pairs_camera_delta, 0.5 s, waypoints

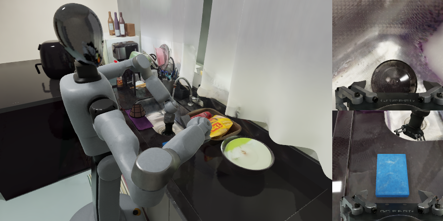R 57 198 1037, -24 43 87, 91 -21 35, 92. L 9 264 1388, -7 99 15, -98 -10 18, 102. Camera 758, 0 -86 -51

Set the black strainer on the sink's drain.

R: position x=-1 y=+2 z=+5 grip=+1 | L: position x=+0 y=-2 z=-1 rotation rx=+0.0 ry=+0.1 rz=-0.1 grip=-36
